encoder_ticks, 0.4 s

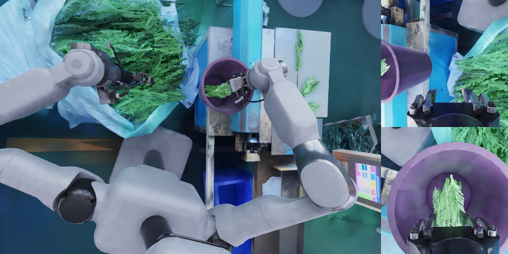R joints -112 -68 57 87 42 8 -56, 512 -183 836, -1 0 -100, 79 61 -1, 40. L joints 140 12 -113 -121 -4 -26 59, 394 163 893, 19 -48 -85, -32 79 -52, 49. Camera 278 97 1717, 1 -18 -98, 33 -93 18
779,1273,2697,3036,2527,2138,1409,40,3640,2182,765,673,2000,1756,2717,49

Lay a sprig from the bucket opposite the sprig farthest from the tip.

930,1377,2635,3065,2567,2108,1304,0,3640,2182,765,673,2000,1756,2717,49
